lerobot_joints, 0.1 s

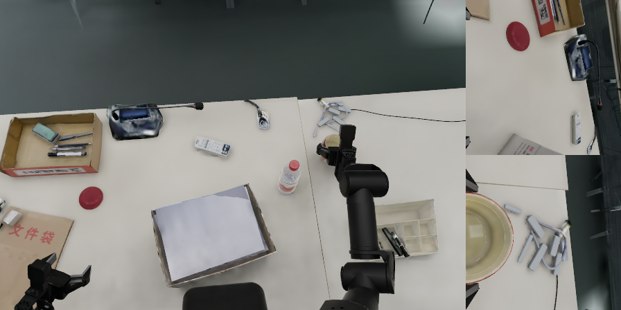R joints -31 -28 6 -76 -35 56 -8, 620 -401 85, 70 -7 -72, -10 -99 0, 92. L joints 48 17 56 -138 21 39 -52, 249 448 191, 75 -26 -60, -34 -94 -2, 107. Camera 77 -30 1325, 39 0 -92, -4 -100 -2
{"right_j1.pos": -30.8, "right_j2.pos": -28.3, "right_j3.pos": 6.1, "right_j4.pos": -75.9, "right_j5.pos": -35.1, "right_j6.pos": 56.3, "right_j7.pos": -8.2, "right_grip.pos": 86, "left_j1.pos": 48.3, "left_j2.pos": 17.4, "left_j3.pos": 56.4, "left_j4.pos": -138.1, "left_j5.pos": 21.3, "left_j6.pos": 39.1, "left_j7.pos": -51.9, "left_grip.pos": 100}

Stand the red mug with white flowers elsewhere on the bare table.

{"right_j1.pos": -30.7, "right_j2.pos": -27.9, "right_j3.pos": 7.1, "right_j4.pos": -73.4, "right_j5.pos": -34.1, "right_j6.pos": 53.9, "right_j7.pos": -7.2, "right_grip.pos": 68, "left_j1.pos": 48.3, "left_j2.pos": 17.4, "left_j3.pos": 56.4, "left_j4.pos": -138.1, "left_j5.pos": 21.3, "left_j6.pos": 39.1, "left_j7.pos": -51.9, "left_grip.pos": 100}
